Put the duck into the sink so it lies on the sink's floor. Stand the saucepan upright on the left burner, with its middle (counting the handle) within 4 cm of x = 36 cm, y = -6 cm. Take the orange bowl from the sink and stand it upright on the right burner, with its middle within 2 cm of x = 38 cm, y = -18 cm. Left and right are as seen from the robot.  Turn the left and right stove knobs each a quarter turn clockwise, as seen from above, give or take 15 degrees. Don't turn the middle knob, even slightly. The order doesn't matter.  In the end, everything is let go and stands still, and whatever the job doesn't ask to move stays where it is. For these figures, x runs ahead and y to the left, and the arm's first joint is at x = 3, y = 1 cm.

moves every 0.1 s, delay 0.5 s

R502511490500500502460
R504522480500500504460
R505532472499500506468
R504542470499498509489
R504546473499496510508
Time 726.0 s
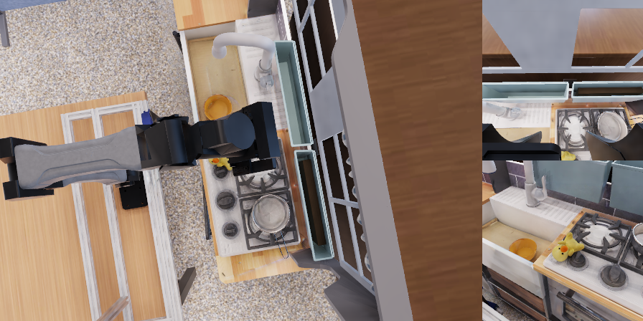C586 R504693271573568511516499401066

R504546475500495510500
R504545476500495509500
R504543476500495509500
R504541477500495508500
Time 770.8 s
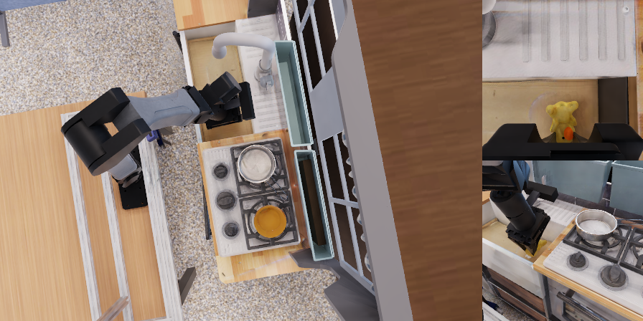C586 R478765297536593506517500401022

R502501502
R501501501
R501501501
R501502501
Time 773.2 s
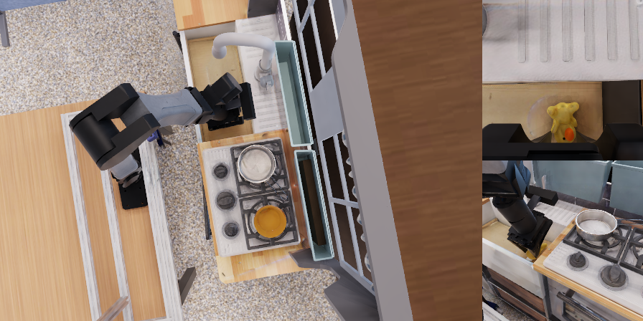C586 R479767298537593507517500401040

R483440481498500503500
R481451464496498506500
R482460450495496507500
R486477443495494508500
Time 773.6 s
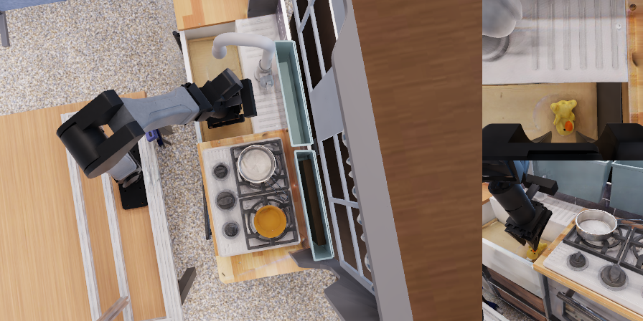C586 R480754299539592508517502401040

R488489445496491508500
R489496455498488507500
R492498459499487506500
R493499462500486505500
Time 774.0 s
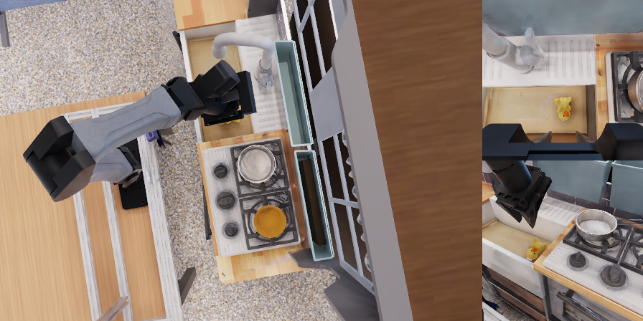C586 R480735293541591508516502401040

R493500465500487504500
R493500475501488503500
R495501482501489502500
R496502486502491501500
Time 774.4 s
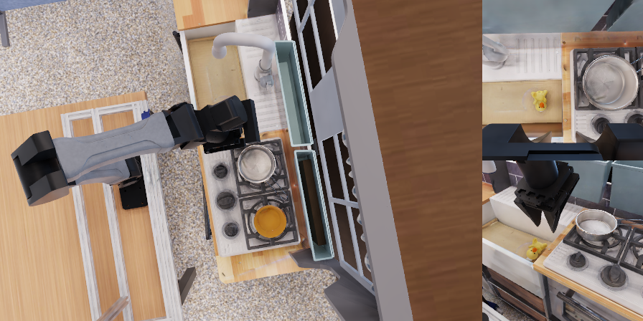C586 R480732276536593506517499401040

R497503486502493501500
R497504488501494501500
R497505491501494501500
R497505492501495501500
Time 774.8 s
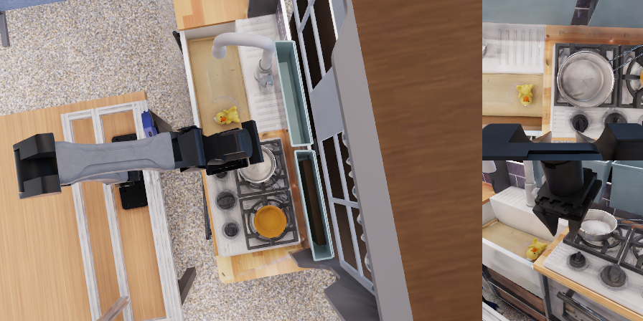C586 R480732265532595507524500403040

R497506492502496501500
R498507492502496501500
R498507493502496501500
R498507496501496501500
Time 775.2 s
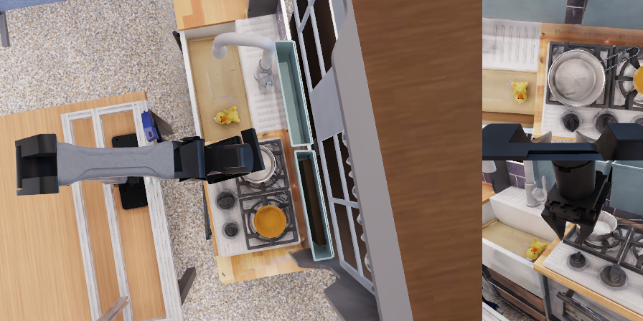C586 R480732261532594508527499404040

R498505498501496501500
R498505500501497500500
R498504500502497500500
R498504501
